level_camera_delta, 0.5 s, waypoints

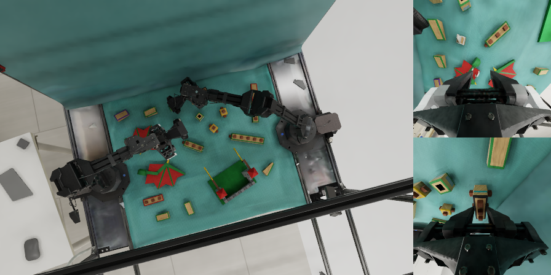R -27 1433 383, 22 96 16, -56 0 83, 31. L -164 1352 143, 12 99 7, 49 0 -87, 46. Camera 1495, 1 99 12, 100 -1 0

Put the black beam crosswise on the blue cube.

R501503499501500500469 L500499500500500500501
